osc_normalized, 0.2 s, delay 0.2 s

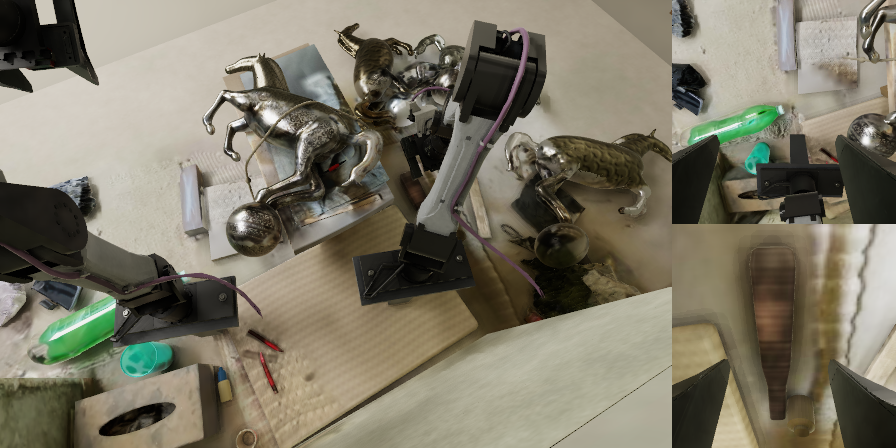R 275 -356 126, 32 5 -94, 20 -98 2, 74. L 278 276 551, 47 2 -88, 0 -100 -2, 87. Camera -165 -44 946, 37 -6 -93, -16 -99 0

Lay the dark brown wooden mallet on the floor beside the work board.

[0.001, 0.000, -0.066, 0.000, 0.000, 0.000, -0.69, 0.000, 0.000, 0.000, 0.000, 0.000, 0.000, -1.00]
